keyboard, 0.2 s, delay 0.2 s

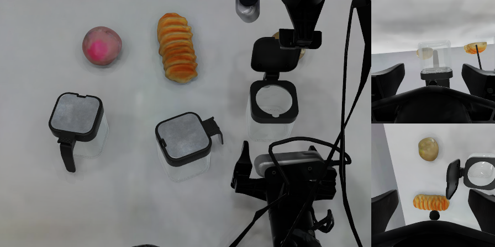R 144 525 497, -4 93 37, -3 37 -93, 98. L 144 692 351, 2 30 95, -100 -8 4, 99. Camera 749, 0 86 51, 100 0 0

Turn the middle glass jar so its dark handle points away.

R> r6 s21 e5 j4 L> a17 r17 w4 i1 e4 j2
